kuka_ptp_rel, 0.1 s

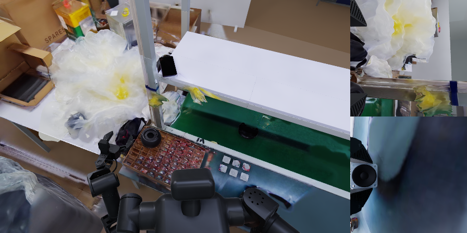R joints -75 -145 154 -150 131 2 30, 152 -358 31, 70 -13 -71, 19 98 0, 44. L joints 3 14 34 -144 7 62 -43, 485 337 250, 93 -26 -26, -28 -96 -3, 108. Camera -156 47 1299, 57 -1 -82, -5 -100 -2

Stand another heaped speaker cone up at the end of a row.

R: PTP_REL {A1 3.28, A2 -0.45, A3 -5.82, A4 -2.96, A5 -4.90, A6 -1.93, A7 0.14}
R: GRIP(33.5)
